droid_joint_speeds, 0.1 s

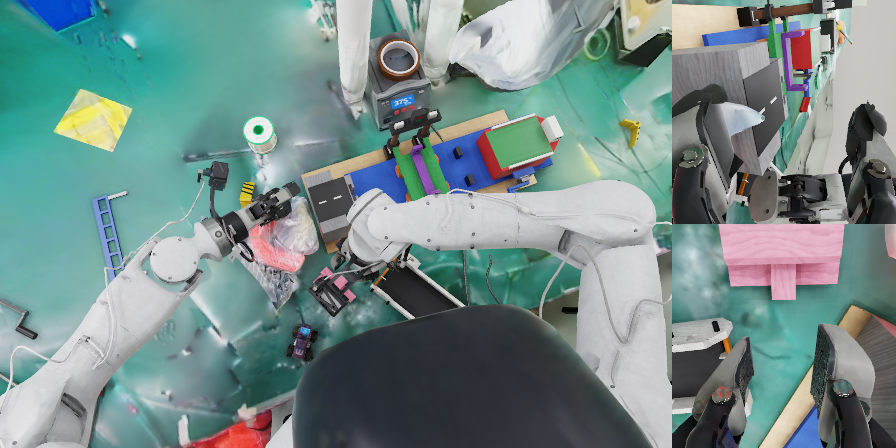R joints -12 -58 -8 -103 -34 -43 60, 302 -33 90, -13 23 -96, 87 50 1, 39. L joints 33 -44 -8 -85 -45 -17 -20, 463 49 173, 38 -89 -27, -8 -32 94, 70. Camera 193 25 1044, 21 -5 -98, -25 -97 0

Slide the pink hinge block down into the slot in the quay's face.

[-0.14, -0.16, -0.08, 0.21, -0.23, -0.01, -0.09, 0.68, 0.00, 0.00, 0.00, 0.00, 0.00, 0.00, 0.00, 0.42]
